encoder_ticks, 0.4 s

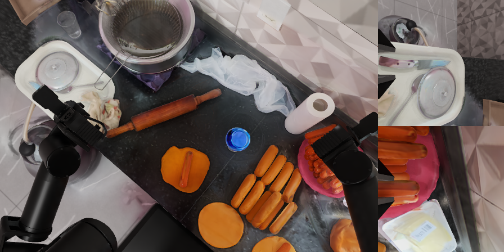R joints -80 -9 100 -49 -142 22 -81, 607 -141 118, 28 -48 -83, -38 -85 37, 22. L joints 34 20 43 -128 86 24 90, 179 613 128, -1 71 -70, 100 1 0, 31. Camera 204 134 1026, 20 16 -97, 64 -77 0
1138,1947,3181,1492,430,2301,1123,22,2440,2270,2534,588,3023,2317,3072,31

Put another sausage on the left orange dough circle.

1119,1949,3211,1485,403,2291,1130,18,2440,2270,2534,588,3023,2317,3072,31
